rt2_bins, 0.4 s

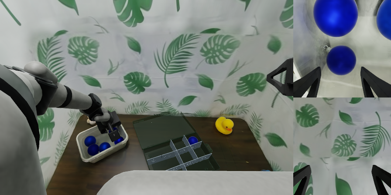R 319 -259 516, 79 -2 -61, 2 100 0, 89. L 480 241 63, 15 -4 -99, -49 86 -11, 56. Base. Camera 62 60 708, 71 0 -71, 1 -100 0

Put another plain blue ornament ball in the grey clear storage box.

0 128 128 128 128 128 128 2 130 127 114 128 128 128 93 128 128 128
